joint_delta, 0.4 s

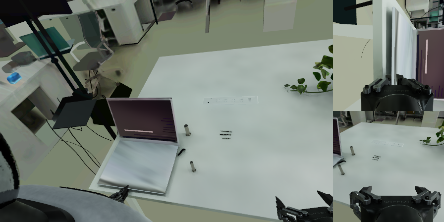R joints -121 72 71 136 21 -32 -38, 304 -328 193, 79 25 -56, 29 -96 -1, 102. L joints 118 -58 -19 -109 -120 -22 16, 319 275 20, 92 2 -39, 39 1 92, 12. Camera 0 -205 801, 67 36 -65, 26 -93 -25

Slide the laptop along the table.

L482501502514500509503516
